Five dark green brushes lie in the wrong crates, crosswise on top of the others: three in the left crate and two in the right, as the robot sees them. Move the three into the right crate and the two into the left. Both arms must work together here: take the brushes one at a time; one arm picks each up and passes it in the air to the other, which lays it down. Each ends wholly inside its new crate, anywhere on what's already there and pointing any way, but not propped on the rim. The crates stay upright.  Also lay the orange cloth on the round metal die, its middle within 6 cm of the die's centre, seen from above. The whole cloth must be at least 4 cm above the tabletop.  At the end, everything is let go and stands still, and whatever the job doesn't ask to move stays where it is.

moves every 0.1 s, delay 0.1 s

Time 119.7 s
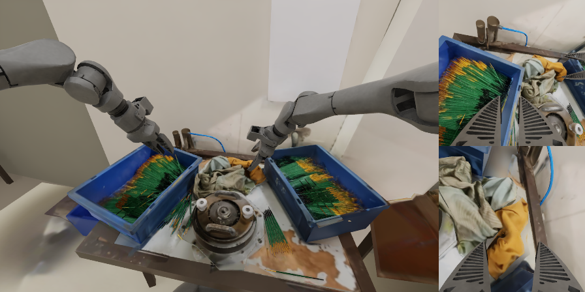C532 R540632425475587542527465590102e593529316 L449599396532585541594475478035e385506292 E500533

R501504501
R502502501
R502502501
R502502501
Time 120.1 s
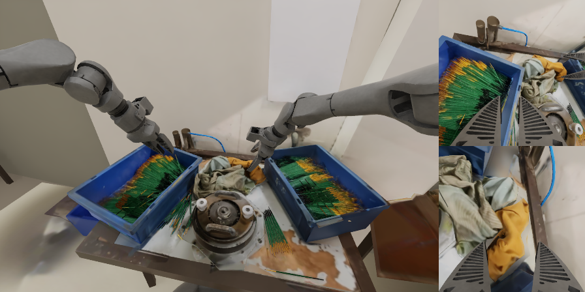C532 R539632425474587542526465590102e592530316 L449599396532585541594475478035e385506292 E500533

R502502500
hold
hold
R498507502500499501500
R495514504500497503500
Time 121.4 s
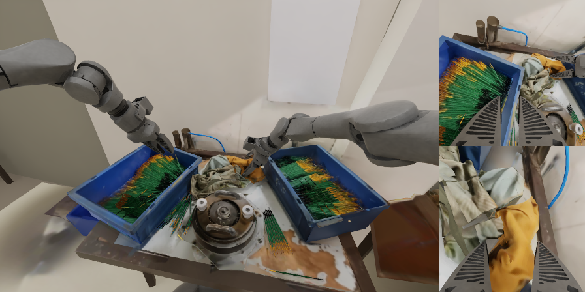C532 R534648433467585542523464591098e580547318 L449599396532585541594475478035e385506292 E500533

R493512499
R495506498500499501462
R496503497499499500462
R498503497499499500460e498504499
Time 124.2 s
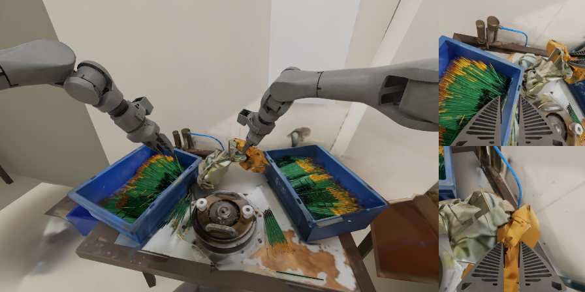C532 R533614426489585551564466569030e587529319 L449599396532585541594475478035e385506292 E500533

R500467463499509503490
R497469458500510504490
R495480460499508503490
R494490466499507503490
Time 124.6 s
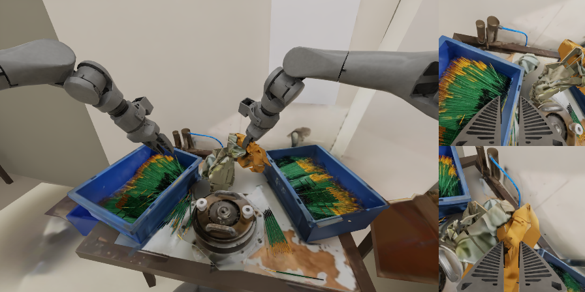C532 R530601411490585552574471561030e594526315 L449599396532585541594475478035e385506292 E500533

R491490469500507503490
R488490470501508504490
R486492470501508504490
R486496469500507503490e509483494
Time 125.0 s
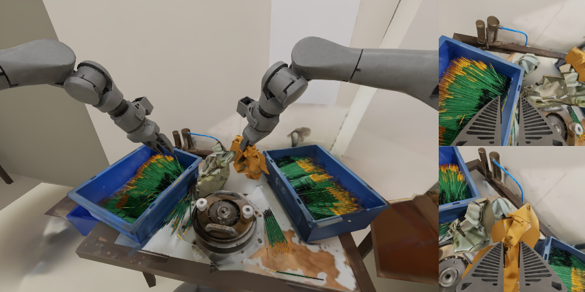C532 R525597397491585552581476553030e598525313 L449599396532585541594475478035e385506292 E500533

R485498469501507503490e507480495
R483493473502507504490
R483496471501507504490
R482498471502508504490e494453496
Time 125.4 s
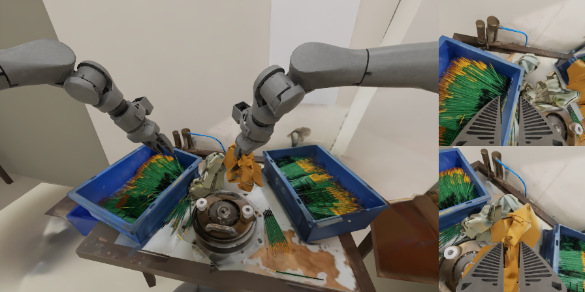C532 R519598384493585552587480545030e600517311 L449599396532585541594475478035e385506292 E500533

R480496473503508504490e488451498
R479495473503507504490
R480503474503507504490
R483513473502507503490e473472505
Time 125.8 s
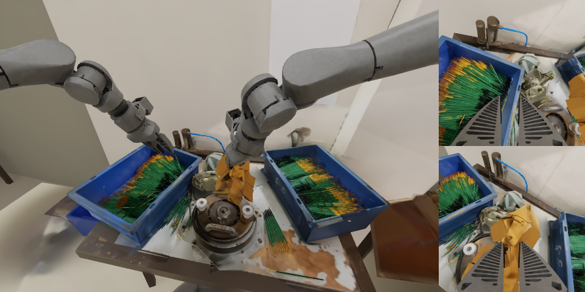C532 R512599371494584555593484534030e596502310 L449599396532585541594475478035e385506292 E500533

R484516473501507503490e467474507
R485520478502507503490
R488527481502506503490
R494525485501504502490e473499509
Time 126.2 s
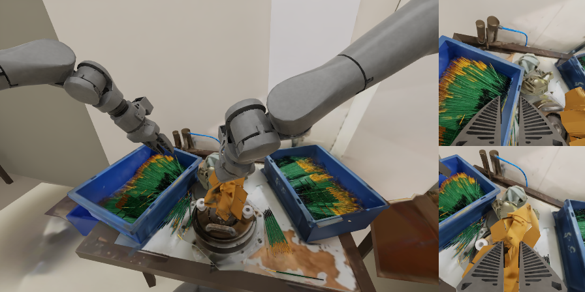C532 R506606362497582557597488523030e585495314 L449599396532585541594475478035e385506292 E500533

R496523491501503501490e475499507
R497523496501503501490
R498522496
R498516499500501501490e483498503
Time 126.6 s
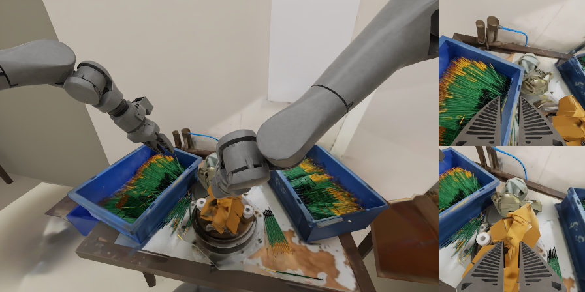C532 R504615358498582558598489519029e576497317 L449599396532585541594475478035e385506292 E500533

R499508502500501501540e487493500
R500501504501501500540
R501500503501501500540
R502500502500501500537
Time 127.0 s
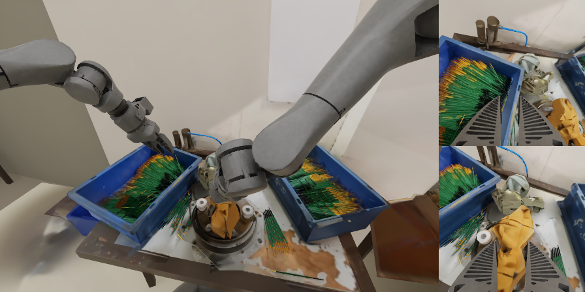C532 R504618358497582557598490518065e573496318 L449599396532585541594475478035e385506292 E500533

R502501502500500500529
R502501502500500500514
hold
hold
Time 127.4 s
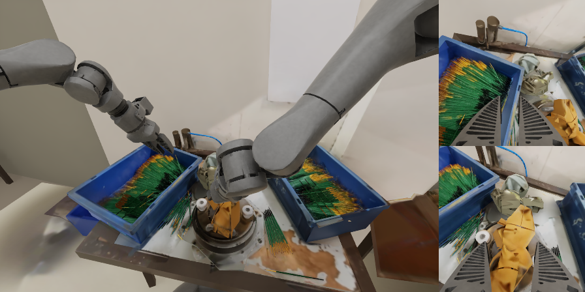C532 R504618358498582557598490518097e573496318 L449599396532585541594475478035e385506292 E500533

hold
hold
R500490500
R500481500
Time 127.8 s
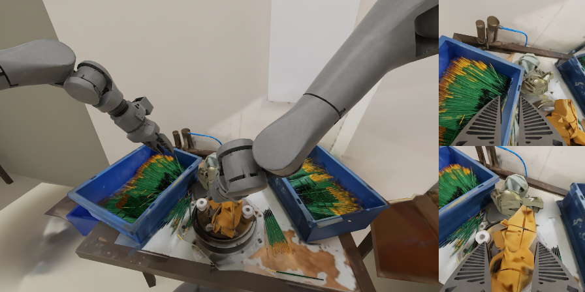C532 R504618358498582558598490518097e573495317 L449599396532585541594475478035e385506292 E500533

R504468501e508469485
R510459502e514462478
R519457508
R529462511
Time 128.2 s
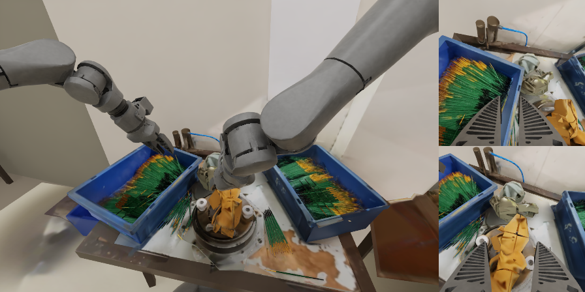C532 R507605359498582557598490518097e579486311 L449599396532585541594475478035e385506292 E500533

R535475512
R529484511
R523490509
R517493506
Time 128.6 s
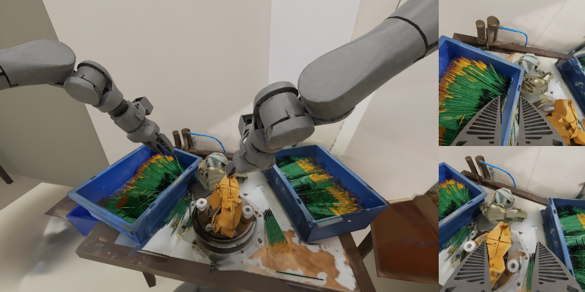C532 R520597364498582557598490518097e592479300 L449599396532585541594475478035e385506292 E500533

R517484506e513487480
R519474506e517484473
R512479506
R504491502
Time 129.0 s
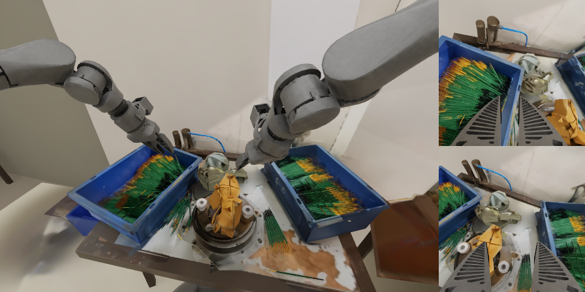C532 R527590366498582558598490518097e598475293 L449599396532585541594475478035e385506292 E500533

hold
R501502498
R501502498
R500502498
R500502498
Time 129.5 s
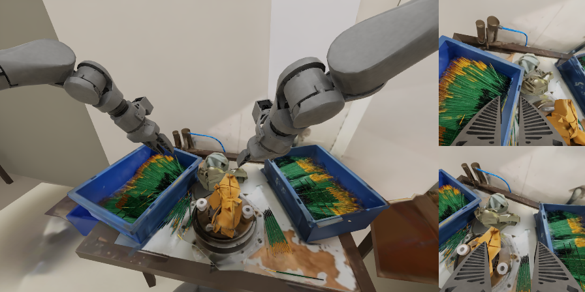C532 R528589366498581558598490518097e599475291 L449599396532585541594475478035e385506292 E500533

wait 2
B506499500
B511499500
B516499500
B519499500
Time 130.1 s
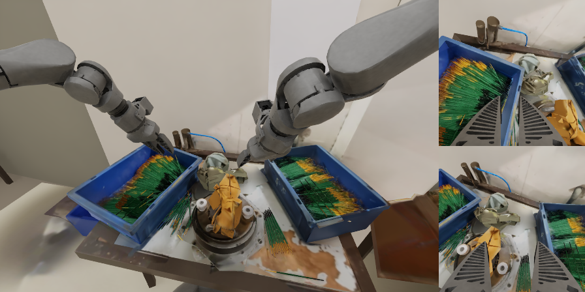C532 R528589367498582558598490518097e599475292 L449599396532585541594475478035e385506293 E500533

B521499500
B521499499
B521499500
B521499500
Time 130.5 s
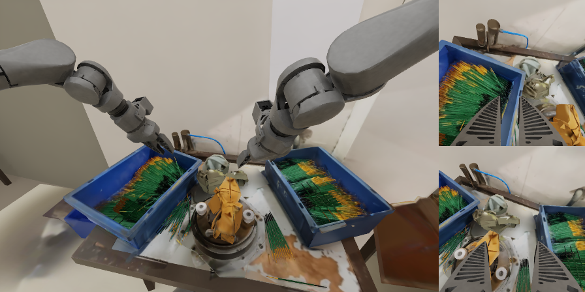C532 R528593369496582558597490520097e601479296 L449603397531585542595475480035e387511292 E500533

B521499500
B521499500
B522499500
B522499500
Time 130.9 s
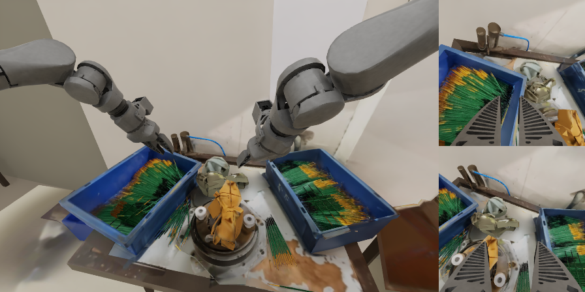C532 R529589362496582558597490520097e601474289 L450599390531585542595475480035e388506284 E500533

B522499500
B522499500
B521499500
B521499500
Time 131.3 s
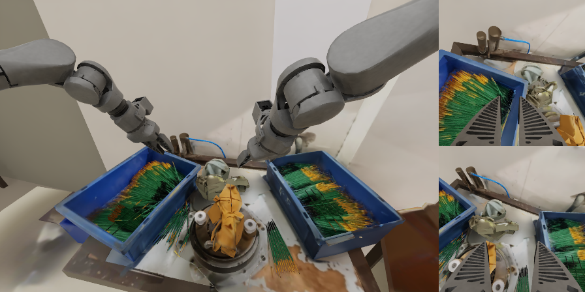C532 R531588365497582558598490519097e604474291 L453598393532585542595475479035e390505288 E500533

B516499500
B511499500
B507499500
hold
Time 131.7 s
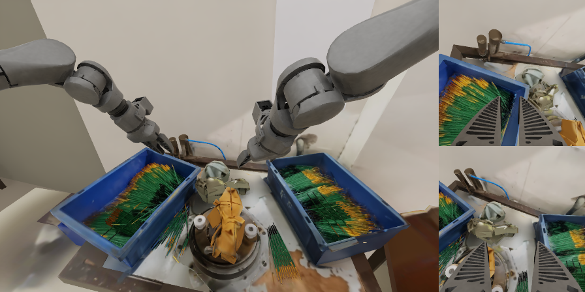C532 R529588367496582558597490520097e602474294 L450598395531585542595475480035e388505290 E500533

hold
hold
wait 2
R500503504500496500500
R499506507500492500500
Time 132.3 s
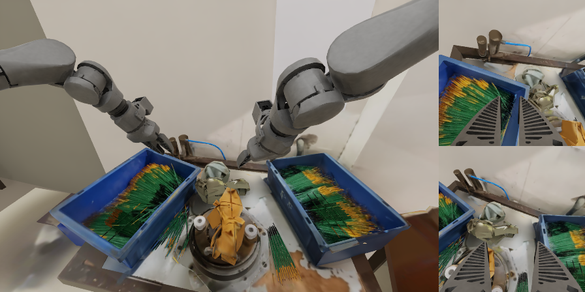C532 R531589367496582557597490521097e604474293 L452598395531585542595475480035e390505290 E500533

R499510512501487499500
R498513516501483499500
R498516516500482499500
R499516515500482499500
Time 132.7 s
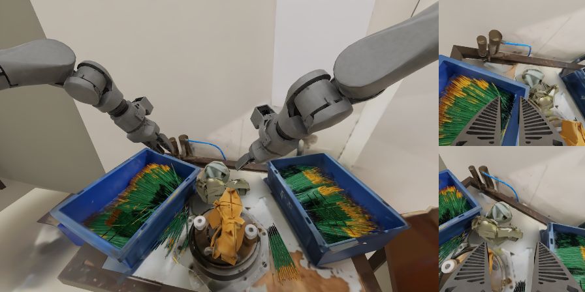C532 R529593372485581556591490540097e607477293 L452598395531585542595475480035e390505290 E500533

R499517515500481499500
R500517515500482499500
R500517515500482499505e511522506
R500518514500482499505e511525508
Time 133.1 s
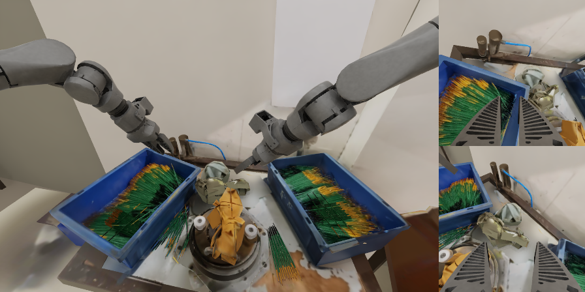C532 R528599377471581551577489563098e610481294 L452598395531585542595475480035e390505290 E500533

R500518513499482499500
R499517513500482499500
R500518514500482499500
R499518513500482499500e501524513
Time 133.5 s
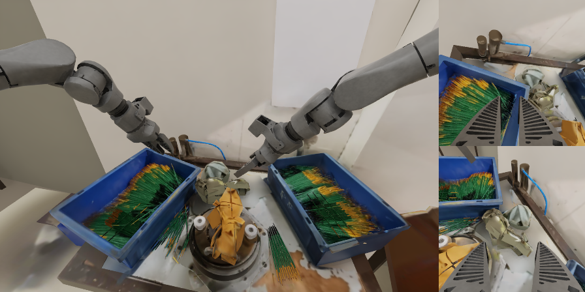C532 R526605382458581541557488581101e612489298 L452598395531585542595475480035e390505290 E500533

R499518513500482499500e500526514
R499519512500483500500
R497518512501482500505
R494517512501481500505
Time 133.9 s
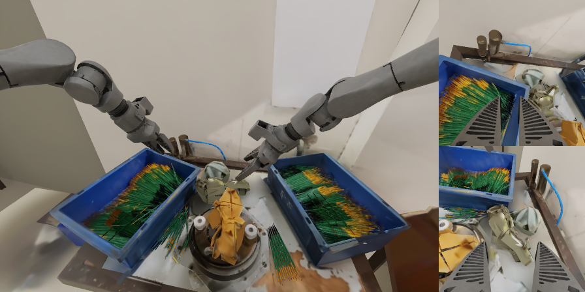C532 R524612387449581529534488593102e611498303 L452598395531585542595475480035e390505290 E500533

R494517511501481499500
R494518510501482499500
R493518508501481500500
R493518507500481500500
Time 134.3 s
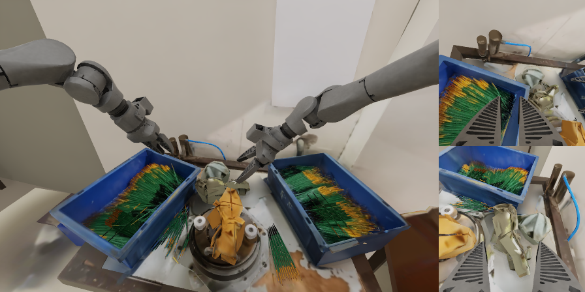C532 R521618391443581515508487599105e605507311 L452598395531585542595475480035e390505290 E500533

R497513505500489499500
R497512504501490499500
R496511503501488499500e487529509
R496512503501488499500e485532509
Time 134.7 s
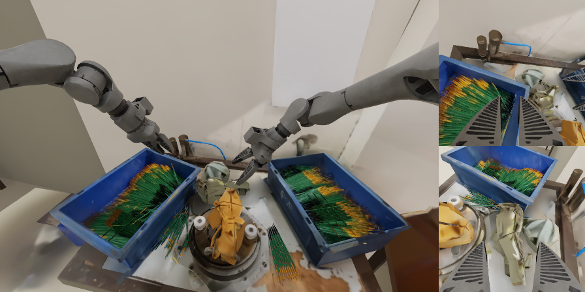C532 R519622392441581505489486598105e600517316 L452598395531585542595475480035e390505290 E500533

R501510501500494499500
R500508501500495499505
R498506502500494500505
R498507502500493500500
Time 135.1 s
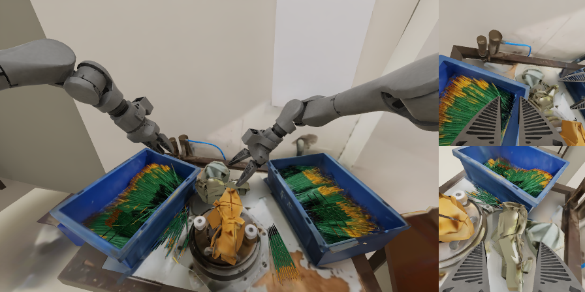C532 R517625393441581499479486597107e595526319 L452598395531585542595475480035e390505290 E500533

R499508501501494499500
R498507501501494499500
R498506501500494499500
R499505501500496499500
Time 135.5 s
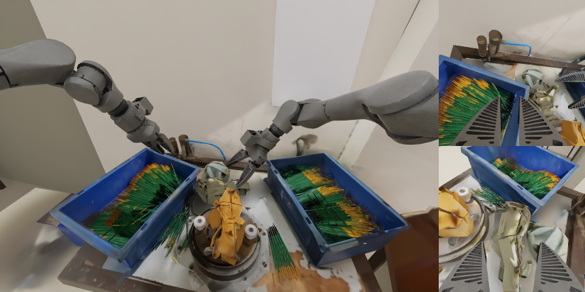C532 R516627393442581494470486594108e590533320 L452598395531585542595475480035e390505290 E500533

R499503500
hold
R501499502
hold
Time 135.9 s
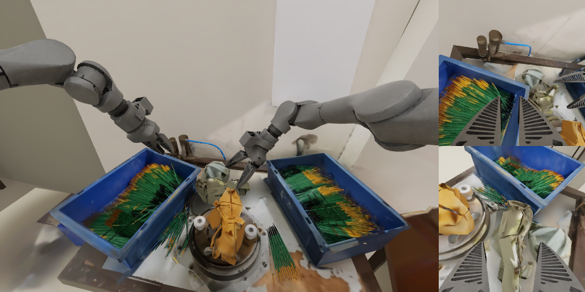C532 R516628393443581492468486594108e587537321 L452598395531585542595475480035e390505290 E500533

hold
hold
hold
R496506499
R491512497
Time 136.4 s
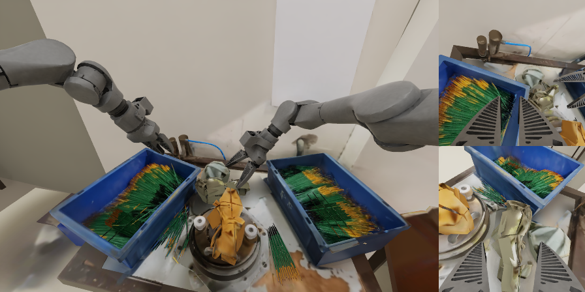C532 R516628393442581492468486594108e587537321 L452598395531585542595475480035e390505290 E500533

R485522494500500500495
R482530492500500500495
R490523493
R494520495
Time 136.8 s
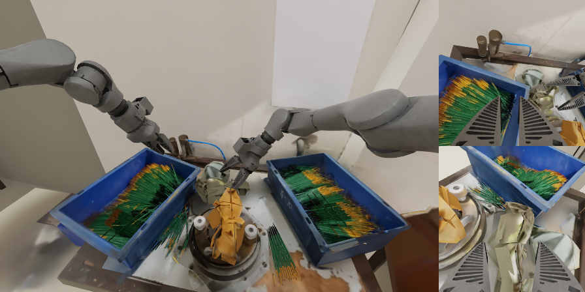C532 R509635392441580493468485594103e584541321 L452598395531585542595475480035e390505290 E500533

R492523497
R491524496
R492520497
R495514499
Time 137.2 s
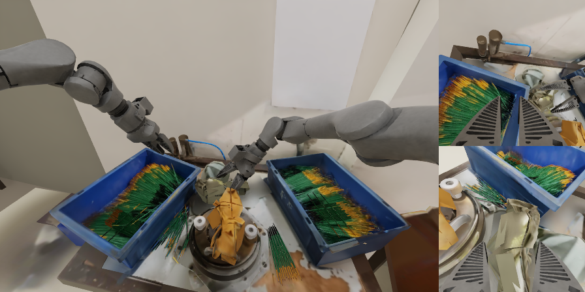C532 R505642390441581493468485594103e581545321 L452598395531585542595475480035e390505290 E500533

R497510499
R499506500500500499460
R501504500500500499460
R502502500500500500476
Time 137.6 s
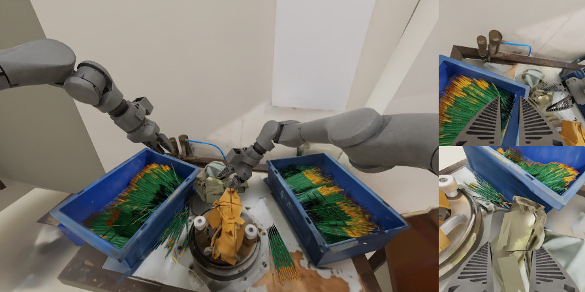C532 R503645390441581493468485594076e578548320 L452598395531585542595475480035e390505290 E500533

R502502500500500500494
R502502500500500499494
R502502500500500499494
R502502500500500499460
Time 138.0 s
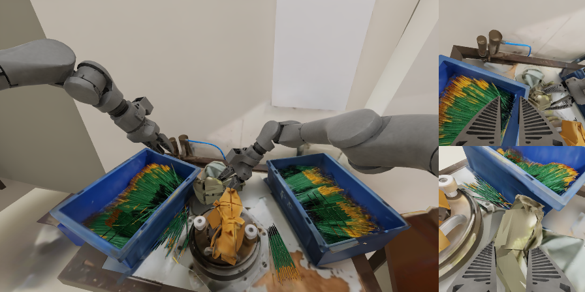C532 R503645390441580493468485594067e578549320 L452598395531585542595475480035e390505290 E500533

R503502500
R502502500
R502502500
R502502500
